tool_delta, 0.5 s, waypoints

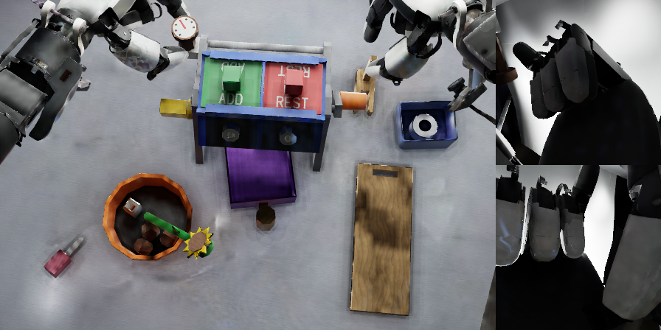R 158 785 372, -82 56 -9, 4 -11 -99, 31, tips 44 101 68, 46 45 74, 27 74 5, 40 74 -9, 51 73 -27. L -84 771 386, 98 19 -5, 5 -2 100, 34, tips 35 -103 70, 35 -43 72, 12 -75 5, 24 -76 -10, 38 -78 -26. Camera 890, 0 96 27, 100 0 0

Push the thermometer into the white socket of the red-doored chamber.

R500500500500500500497i500499500r500500500 L500498507501499499466t501509498i500493498
